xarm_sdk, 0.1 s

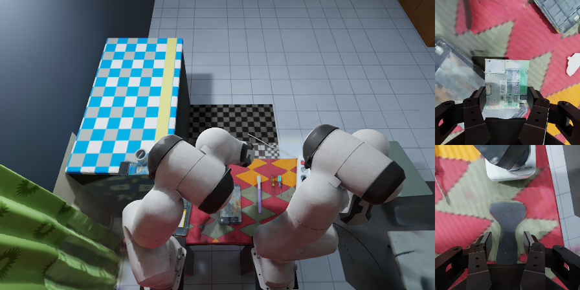R 177 -376 42, 0 0 -100, -28 -96 0, 42. L 248 7 50, -1 0 -100, 76 65 0, 53. Camera -118 20 1156, 49 -2 -87, -1 -100 1
right.set_servo_cartesian([176.7, -375.8, 42.0, 179.9, 0.0, -16.1])
right.set_gripper_position(422)
left.set_servo_cartesian([248.1, 7.0, 49.7, -179.8, -0.3, 130.9])
left.set_gripper_position(532)

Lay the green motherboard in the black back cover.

right.set_servo_cartesian([176.7, -376.1, 41.9, 179.9, 0.0, -16.1])
right.set_gripper_position(423)
left.set_servo_cartesian([233.5, 53.5, 54.4, -180.2, 0.1, 117.8])
left.set_gripper_position(390)
